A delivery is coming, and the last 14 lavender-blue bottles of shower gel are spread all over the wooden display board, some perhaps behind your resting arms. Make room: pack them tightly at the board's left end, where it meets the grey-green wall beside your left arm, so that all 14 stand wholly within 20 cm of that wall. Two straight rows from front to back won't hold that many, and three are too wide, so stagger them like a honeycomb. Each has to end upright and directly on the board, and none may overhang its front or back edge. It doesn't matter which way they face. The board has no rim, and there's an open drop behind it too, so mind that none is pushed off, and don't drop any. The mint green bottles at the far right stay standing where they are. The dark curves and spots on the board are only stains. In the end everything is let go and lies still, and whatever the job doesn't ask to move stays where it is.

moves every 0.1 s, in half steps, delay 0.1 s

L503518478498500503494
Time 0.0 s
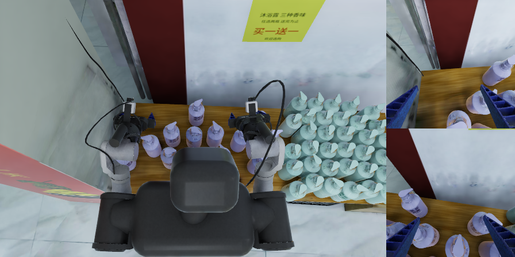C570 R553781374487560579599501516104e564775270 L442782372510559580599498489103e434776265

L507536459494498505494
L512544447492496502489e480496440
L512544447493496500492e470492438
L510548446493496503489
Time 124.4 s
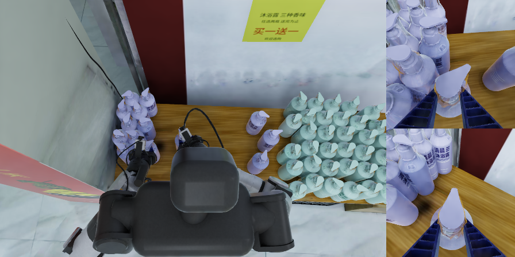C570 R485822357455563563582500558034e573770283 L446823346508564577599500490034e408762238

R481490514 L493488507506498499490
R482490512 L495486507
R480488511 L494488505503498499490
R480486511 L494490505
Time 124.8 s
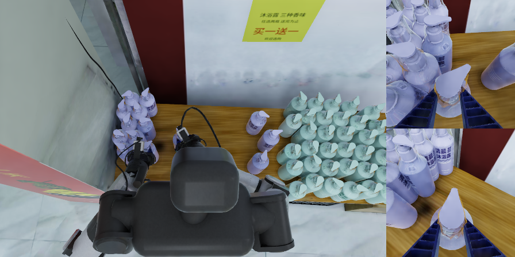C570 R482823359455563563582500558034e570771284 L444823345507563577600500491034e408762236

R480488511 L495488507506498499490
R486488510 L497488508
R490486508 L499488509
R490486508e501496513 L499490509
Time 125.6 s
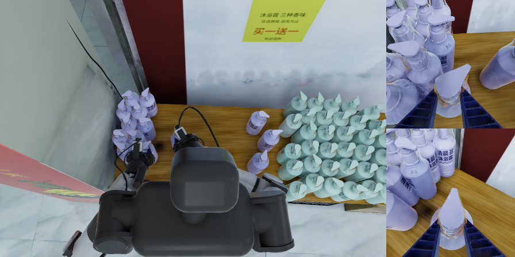C570 R480823359455562564582500558034e568771286 L443822345506563578600500492034e408761235

R495492504 L501492506
R498494503 L501496503
hold
hold
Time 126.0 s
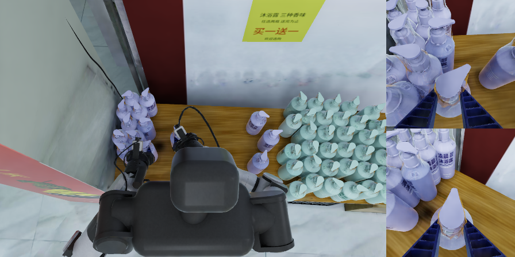C570 R479822360454562564581500558034e568770287 L443822345506562578600500492034e408761235

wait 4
R488502504 L489502495
R478504507 L480504491
R478506507 L476508489496500502490
R489506505 L487508491
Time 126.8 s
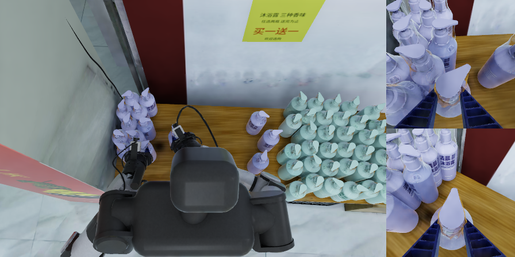C570 R476822361454561564581500558034e566770288 L440822345506562578600500492034e406760234

R492508504 L488506492
R491506503e492492519 L488506492
R489506502e494492523 L487508494
R492506504 L487510494
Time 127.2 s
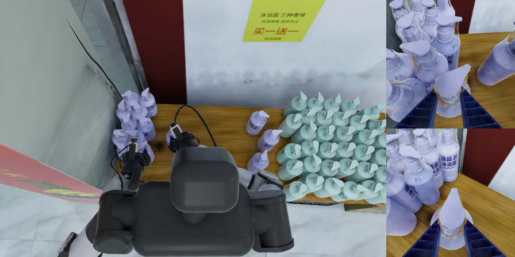C570 R474822362454561564581501558034e564770290 L439822344506562578600500492034e405758234

R495506504 L490508493
R494508501 L492510494
R497510501 L493512495
R500508500e498496511 L493510495
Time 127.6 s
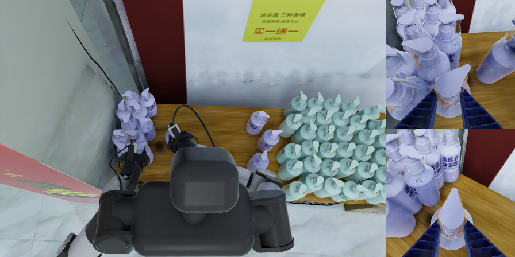C570 R473823363454561564581500558034e563769291 L438823343507562578600500492034e404758234

R500506500e499494512 L495506497
L497504498
R503504499 L497504498
R504504501 L498504499
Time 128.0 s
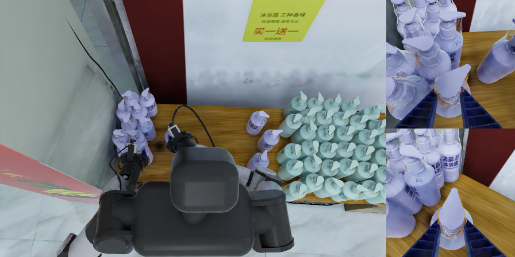C570 R472824363454561564581500558034e563769292 L437823343506562578600500492034e404758233

R504504501
hold
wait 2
R500500500499500497521 L501500498500500500520
R500500500499500497521 L501500498500500500520
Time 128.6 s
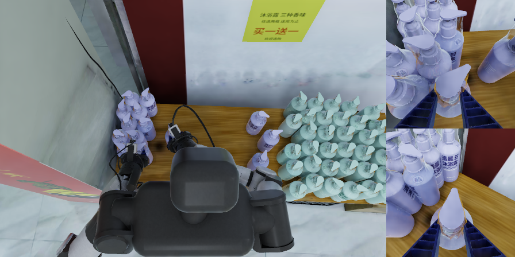C570 R473824363454561564581500558035e563769292 L437824343506563578600500492035e405758233

R499502497500500500517 L500500500500500500517
R505508496 L496508495
R505508496 L496506495
R504506498 L498504496
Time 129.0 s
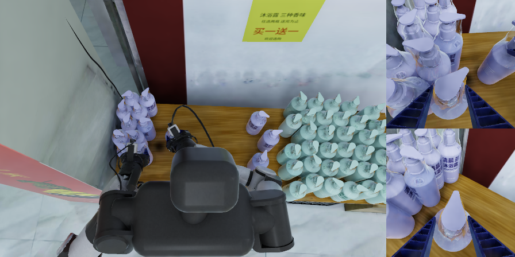C570 R472823363454561564581500558053e563769292 L437823344506562578600500492054e405758233

R504504498 L498504496
R516484480 L500498490
R527466460 L499490484
R515472471 L500490490
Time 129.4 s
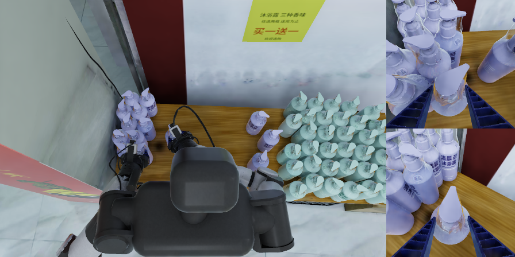C570 R476821359455562564582499558053e566769291 L437823342506563578600500492054e404757232

R513464477499500502500 L497490491
R524448473 L497486486
R521440473 L499484484
R535458473502502501500 L499482480
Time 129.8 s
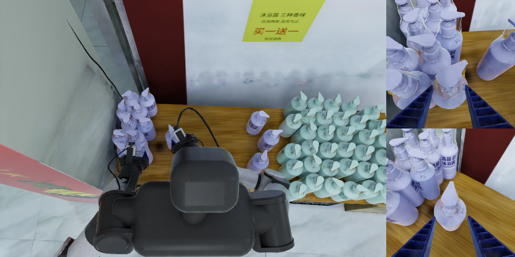C570 R480812354455562564582500558053e573768289 L437820339506562578600500492054e404754229

R553474473 L497478476
R563488473499506502500 L498470474
R560492476501506503500 L497466476501502498500
R560498476502506501500 L501462484501508498500
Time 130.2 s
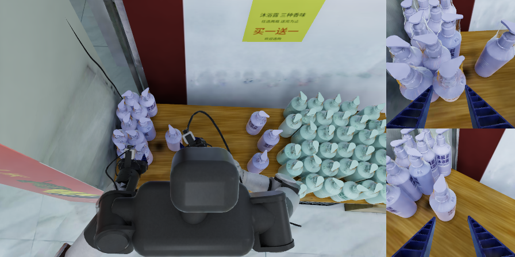C570 R491809349457562565583500555053e581767284 L436816334506562578600500492054e402751226

R561498474500506500500 L508462491500512500500
R561498474500506500500 L518470503502512501500
R562496477502508501500 L523482509500510500500
R560498476501508503505 L528490512500510500500
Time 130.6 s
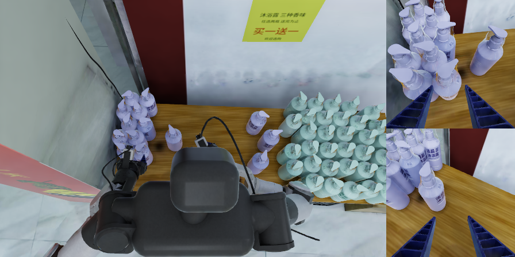C570 R506809343461562568586499550053e593763275 L439810333513563577599500484054e397745227

R560498476499508502505 L528494512502510501500
R562498477500510500500e537476443 L526498511501510498500
R560496476502510501500e535474439 L526498511501510498500
R563500473500510500500 L525498513500510500505
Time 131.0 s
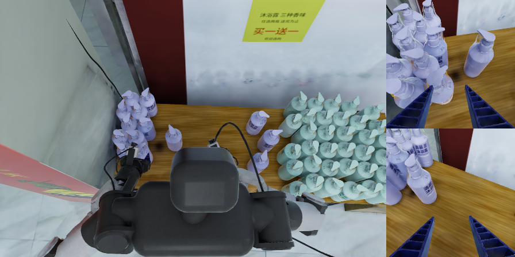C570 R517809339465562570589500545057e601758266 L444809336517562577598500478054e395747231

R563500476500510500500 L528500512500508500505
R560498476500510500500 L525500513500508500500e501514520
R563498476500510500500 L526502511500510500500
R560498476502512501500 L524502511500508500500
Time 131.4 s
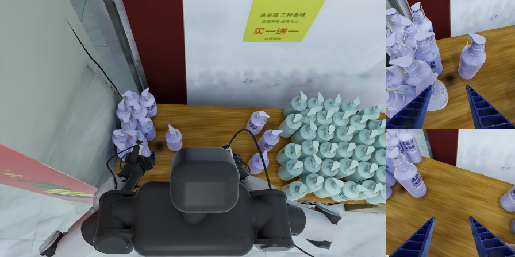C570 R531810334470562573592500538058e608750256 L449809338522562575596500472058e394749235

R563500476500512500500e519458448 L524502511500508500500
R561500474500512500500 L525502513500510500500
R565498477500512500500 L525502513500510500500
R561500474500512500500 L524502511500508500500
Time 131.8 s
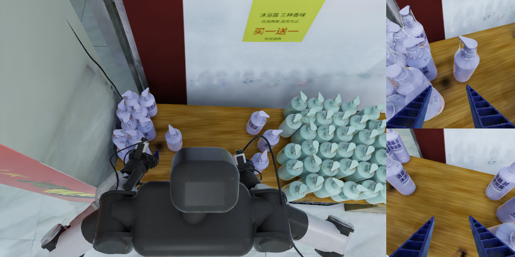C570 R544810329477562575596500530058e612741246 L454809341527562574594499466058e394751240

R562500477500512500500 L525502510500508500500
R561502474500514500505 L526502511500510500500
R566502475501514498505 L525502513500510500500
R565504472498514499500 L524502511502508501505
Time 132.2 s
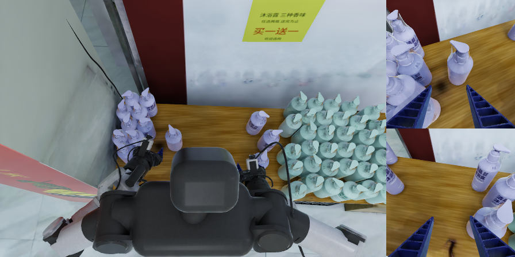C570 R557809324484561578598500520060e615731239 L459809343532562572592499460058e393752246

R566502475498514499500 L525502510500508500500
R538500487500508500500 L515502506
R532502488501506498500e491484474 L512502508501506503500
R536500486501508498500e490482472 L515504506499506502500
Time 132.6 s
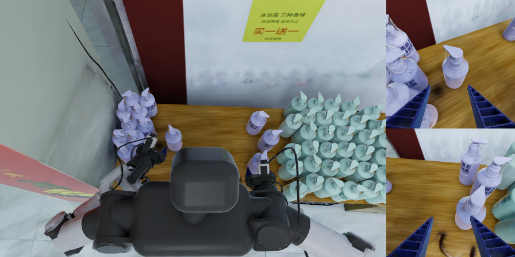C570 R568810320491562578599500512062e615723233 L463809345535562571590499456062e393754250

R539502483498510499500 L515500506
R523500491 L509500504500504500500
R519500494500504500500 L508502503
R520500492 L506502502
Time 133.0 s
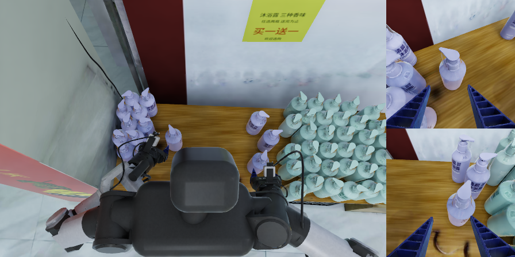C570 R575810317495562579600500506062e614720229 L465810346537562569588500453062e393754253

R519500494501504498500 L509500501
R515500496 L506500502500504500500
R512500496500504500500 L504500501
R512500496 L504500501
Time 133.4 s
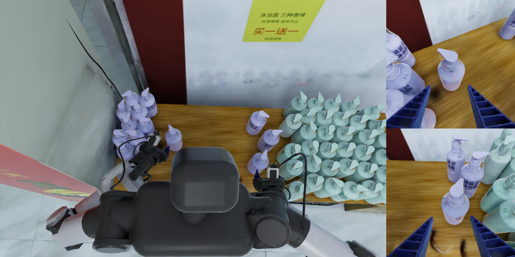C570 R577810316498562579600500503062e613718228 L466810347538562569588499452062e393754254

R512500496 L506500502
R511500495500502500500 L506500502
R507500497 L504502501
hold
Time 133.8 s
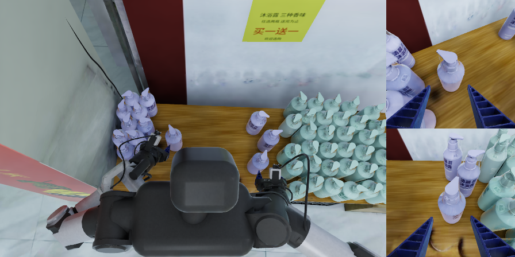C570 R580810315499562579600500502062e613718228 L467809347538562569588499452062e394755255

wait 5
R502516518 L510514517
R501532537 L521530534
R498536549 L525538541
R496536551 L526538543
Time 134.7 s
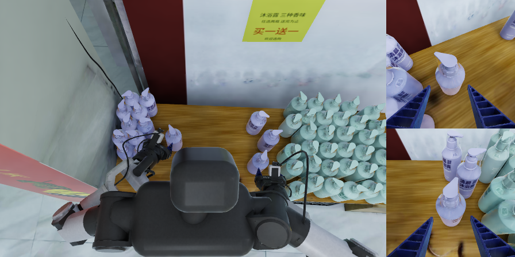C570 R580815320499562578600500501062e614723230 L470814351538562568588499452062e397759259

R498536552 L525538544
R498538552 L524538543
R499532543 L518532537
R498524535 L514526529
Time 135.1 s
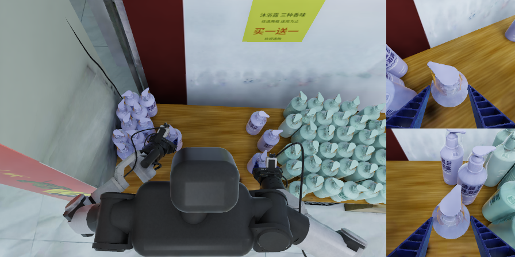C570 R580823331499562579600500501062e614733238 L475822361538562569588500452062e404764266

R497512518500500500460 L509514516500502500460
R495502507500500500460 L505504503500502500460
R497502501500500500460 L500498500501500498460
R499500502500500500469 L500498500500500500467
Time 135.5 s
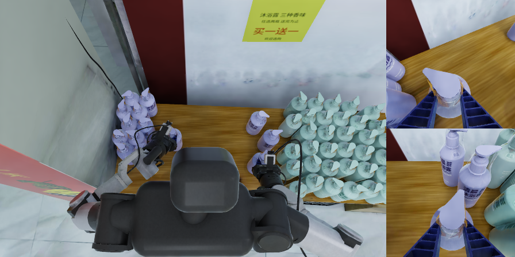C570 R580824333499562579600500501032e613736240 L476824363539562568587500451034e406765269

R499500502500500500469 L500498500500500500467
R499500502500500500469 L500500500500500500467
R494486501 L498488496
R489474502 L497476493
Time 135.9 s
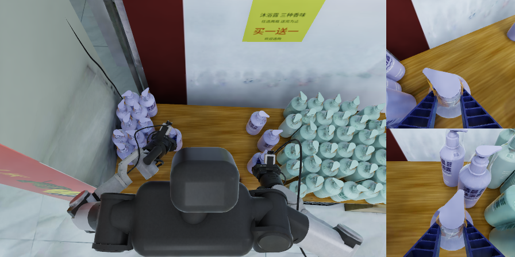C570 R580824333499562578600500501032e613736240 L476824363538562568587500451034e405765268

R464470514503492499490 L493470478501498498490
R441472522504488501490 L491464467504498498490
R431478526503488502490 L486474457504496498490
R430486527503488502490 L486482454504492498490e501500432
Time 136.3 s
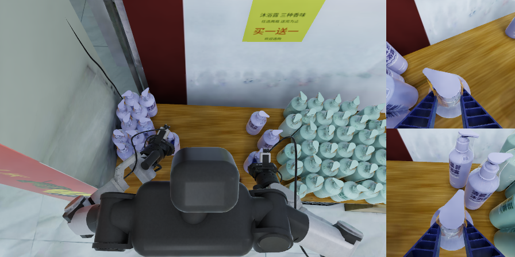C570 R571821335495563578600499506032e613738243 L473821355536563568588500453034e403763260

R430490527503488502490e484540520 L484486453502490497490e508500428
R430490527502488501490 L483486454502490497490
R430488527503488502490 L479486456504488498490
R429486529504488501490 L479486456504486498490
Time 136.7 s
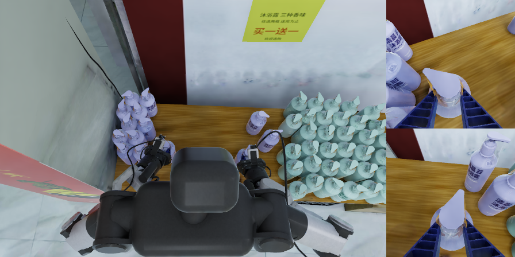C570 R559821338490563577599500513032e611744248 L468821345531564571591500459034e404762248

R430488524504488501490 L479486456504486498490
R431488526503488502490 L477486460504484498490
R431490526502488501490 L474486460502484497490
R433490527503488499490 L471486461502482497490
